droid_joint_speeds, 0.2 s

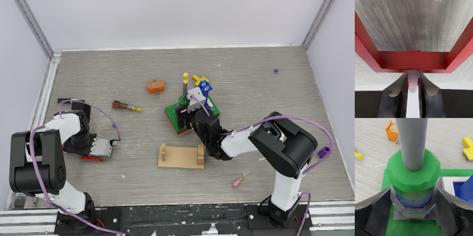R joints 44 105 40 52 19 5, 370 -17 86, 89 41 -23, 42 -91 -1, 58. L joints 3 90 45 -42 -15 102, 251 394 21, 3 25 -97, -99 16 1, 12. Camera -182 16 959, 51 -1 -86, -3 -100 -1

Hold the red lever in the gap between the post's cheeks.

[0.07, -0.04, -0.01, -0.07, 0.13, 0.05, 0.46, 0.00, -0.07, 0.00, -0.08, 0.00, 0.00, 0.99]
